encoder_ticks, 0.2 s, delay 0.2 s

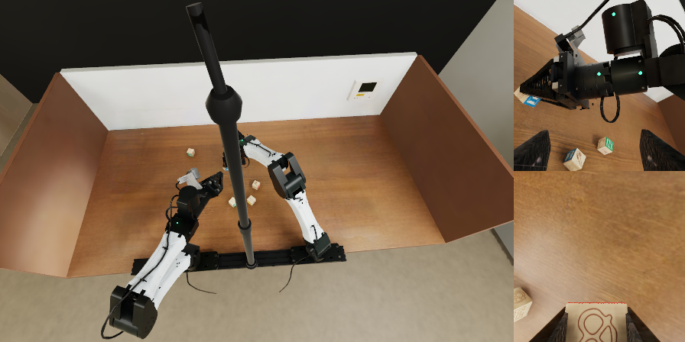R joints 33 135 112 -42 -20 26, 429 105 67, 13 49 -86, 24 -86 -45, 30. L joints -21 39 19 6 3 -46, 277 133 224, 89 -40 -23, -13 -68 72, 61. Camera -171 0 995, 52 -3 -86, -7 -100 0
2425,3580,3318,1574,1825,2339,30,1806,2489,2263,2120,2087,1520,61

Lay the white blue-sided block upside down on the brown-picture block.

2317,3376,3097,1449,1472,2501,19,1618,2537,2261,2161,2083,1520,62
